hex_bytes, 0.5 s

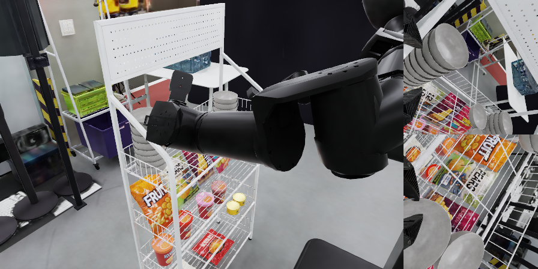R 146 595 1062, -71 69 15, 2 -19 98, 33. L -109 386 735, -19 45 87, 95 31 5, 60. Camera 643, 0 50 87, 100 0 0

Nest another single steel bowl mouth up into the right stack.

7F87FF80A7FF7FE808FFF800800800800800800541
